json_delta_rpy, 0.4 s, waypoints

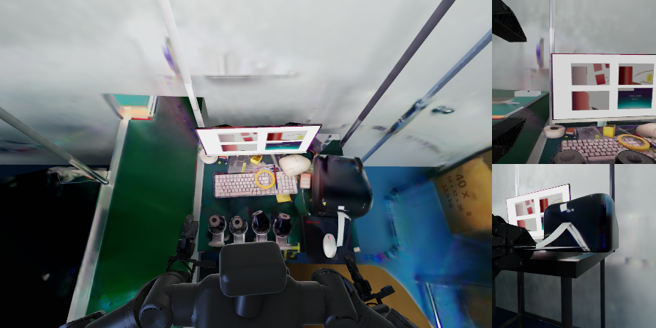R 144 -474 18, 95 31 -1, -1 0 -100, 2. L 296 212 254, 99 -17 0, 0 0 -100, 108. Camera 61 12 1287, 41 -1 -91, 0 -100 1

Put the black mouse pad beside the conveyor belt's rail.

{"right": {"position": {"x": 1.8, "y": -1.0, "z": -8.6}, "rotation": {"roll": 0.2, "pitch": -0.1, "yaw": -0.3}, "grip": 0.00}, "left": {"position": {"x": -0.1, "y": 0.1, "z": -0.2}, "rotation": {"roll": 0.0, "pitch": 0.0, "yaw": -0.1}}}
